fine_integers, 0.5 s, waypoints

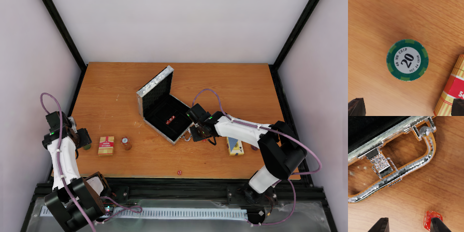R 263 -100 66, 33 9 -94, 32 -95 2, 26. L 194 419 117, 36 19 -91, 48 -88 1, 58. Camera -175 4 934, 52 1 -85, 1 -100 -1
26275,-9972,6553,-30154,-5043,-5434,2609,19384,41918,11749,-28847,-7428,-6247,5837

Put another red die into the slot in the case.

23743,-13135,6597,-30588,-1701,-6561,2674,19386,41911,11747,-28854,-7425,-6241,5872
